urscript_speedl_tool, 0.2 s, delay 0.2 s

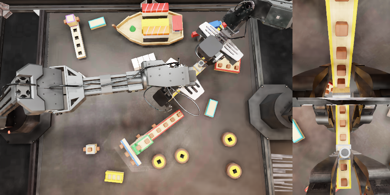R 190 592 196, -30 88 -36, -69 6 72, 16. L 152 650 157, 28 94 19, -67 5 74, 31. Camera 697, 0 99 13, 100 0 0

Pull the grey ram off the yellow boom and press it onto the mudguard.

speedl(in_tool([0.001, 0.001, -0.004, -0.01, -0.02, 0.00]), a=5) # right
rq_move(255) # right
speedl(in_tool([-0.010, -0.005, -0.010, 0.01, -0.04, -0.02]), a=5) # left
rq_move(255) # left
